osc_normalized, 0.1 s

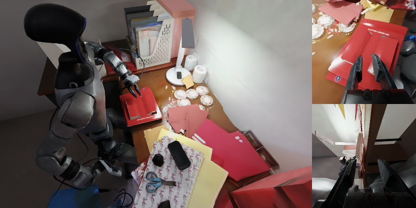R 62 -164 7, 86 50 -8, -10 0 -100, 47. L 201 73 72, 33 -66 -67, -89 -45 0, 19. Camera 150 -427 647, 18 57 -80, 95 -30 0

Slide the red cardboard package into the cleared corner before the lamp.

[0.000, 0.000, 0.000, 0.000, 0.000, 0.000, -0.11, 0.001, 0.014, -0.004, -0.001, -0.004, -0.001, 0.57]
